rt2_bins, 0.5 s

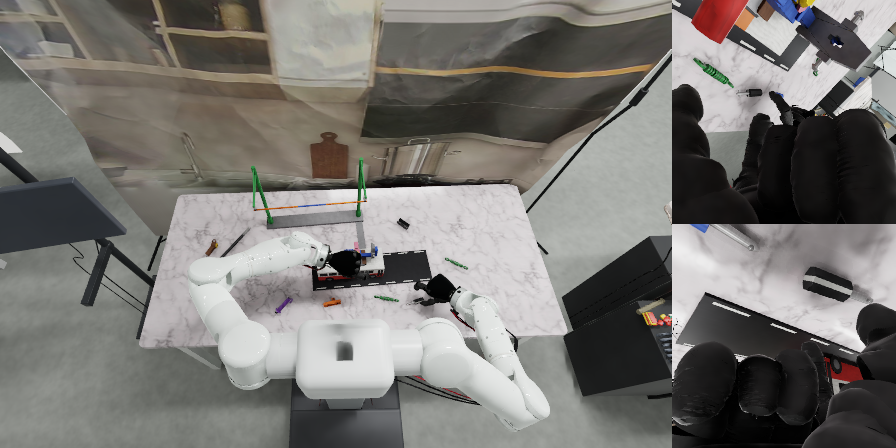R 300 -301 56, -17 56 -81, -97 -24 4, 44, tips -9 -134 203, -13 -176 193, -12 -132 120, 20 -127 119, 24 -145 107. L 359 -58 162, -4 -30 -95, -5 -95 30, 48, tips -26 128 213, -16 181 199, -15 134 118, 3 130 110, 11 131 104. Camera -185 2 1382, 52 1 -85, -2 -100 -2

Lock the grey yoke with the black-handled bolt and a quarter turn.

0 129 128 116 125 133 126 167 132 124 126 130 132 126 128 128 128 128 128 128 128 128 128 128 128 128 128 128 128 122 128 128 128 128 128 128 128 128 128 128 128 128 128 128 128
